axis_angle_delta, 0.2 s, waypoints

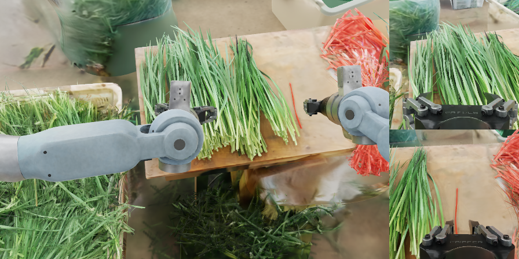R 691 -172 96, 54 16 -82, 29 -96 0, 29. L 590 139 138, 66 9 -74, 14 -99 0, 99. Camera 125 20 913, 46 10 -88, 21 -98 0

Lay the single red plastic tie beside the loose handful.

right position: 0.1 0.0 0.3; rotation: 0.18 -0.94 -0.30 0.2; gripper: 3.0
left position: 0.0 0.0 0.0; rotation: 0.38 -0.37 0.85 0.1; gripper: 9.9
